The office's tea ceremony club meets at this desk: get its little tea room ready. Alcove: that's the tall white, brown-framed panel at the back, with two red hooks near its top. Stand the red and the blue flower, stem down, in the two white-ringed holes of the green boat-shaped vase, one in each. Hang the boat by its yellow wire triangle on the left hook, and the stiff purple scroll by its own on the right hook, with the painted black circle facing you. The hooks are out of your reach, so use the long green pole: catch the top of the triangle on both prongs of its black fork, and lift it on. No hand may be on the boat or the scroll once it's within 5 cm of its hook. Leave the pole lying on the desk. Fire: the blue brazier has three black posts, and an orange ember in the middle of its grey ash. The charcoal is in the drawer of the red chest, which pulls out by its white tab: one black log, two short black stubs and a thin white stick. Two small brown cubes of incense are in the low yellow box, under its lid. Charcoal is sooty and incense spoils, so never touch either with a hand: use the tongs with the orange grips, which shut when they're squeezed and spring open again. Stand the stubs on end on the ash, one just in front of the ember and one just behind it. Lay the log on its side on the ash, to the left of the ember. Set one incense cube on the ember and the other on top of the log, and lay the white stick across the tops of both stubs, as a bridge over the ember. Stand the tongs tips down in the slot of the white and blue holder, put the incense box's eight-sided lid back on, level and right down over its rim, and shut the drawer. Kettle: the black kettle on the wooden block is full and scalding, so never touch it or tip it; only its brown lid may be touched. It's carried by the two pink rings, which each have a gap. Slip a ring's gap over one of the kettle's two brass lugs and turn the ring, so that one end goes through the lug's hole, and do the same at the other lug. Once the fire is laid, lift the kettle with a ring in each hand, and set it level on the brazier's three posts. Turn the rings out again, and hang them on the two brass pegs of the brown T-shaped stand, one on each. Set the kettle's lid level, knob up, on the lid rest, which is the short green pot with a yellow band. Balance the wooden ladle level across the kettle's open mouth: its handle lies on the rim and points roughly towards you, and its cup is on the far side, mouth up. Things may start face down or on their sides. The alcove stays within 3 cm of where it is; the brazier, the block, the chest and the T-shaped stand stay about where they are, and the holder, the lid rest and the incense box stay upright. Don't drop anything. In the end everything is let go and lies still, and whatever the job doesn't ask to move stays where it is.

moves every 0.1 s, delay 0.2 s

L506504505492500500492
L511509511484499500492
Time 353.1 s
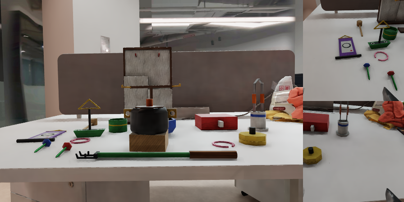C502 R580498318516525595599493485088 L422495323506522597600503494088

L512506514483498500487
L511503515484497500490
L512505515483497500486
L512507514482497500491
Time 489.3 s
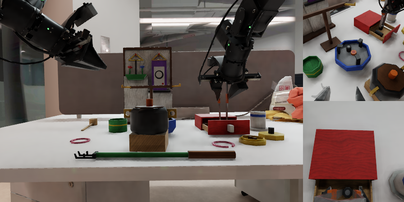C502 R556502399504571570600500495030 L470481363564542564570501429028

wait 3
R492485498
R484470496
R470461492501498500490
R460459488501497501490
R460470488
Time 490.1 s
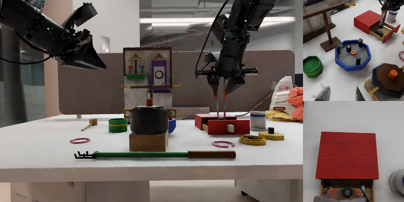C502 R553497399504571570600499496030 L470481363564542564570501429028

R465479488499499501490
R471483489499499500490
R469487490499499500490
R466491490499499500490
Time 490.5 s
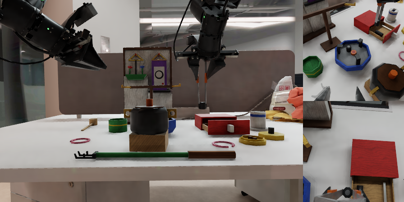C502 R537486395500570571600499500030 L470481363564542564570501429028

R466496489498498500490
R466500489
R466502490499499500490
R466503490500499501490
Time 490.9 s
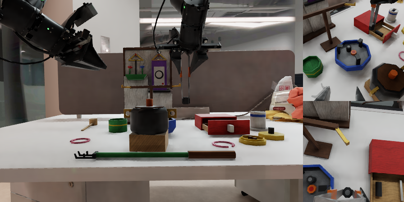C502 R524482392498571571600499503030 L470481363564542564570501429028

R470507491500499501490
R475509493500499500490
R480509496
R483506497
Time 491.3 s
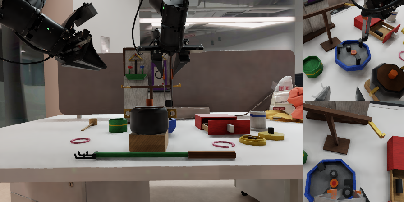C502 R511485389496571570600499506030 L470481363564542564570501429028

R490501499
R495503500
R497505501
R497507500
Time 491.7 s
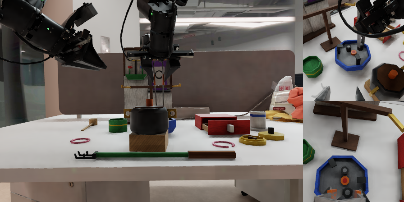C502 R505488387496572570600499507030 L470481363564542564570501429028

R497508499
R498507500
R498507500
R497507500
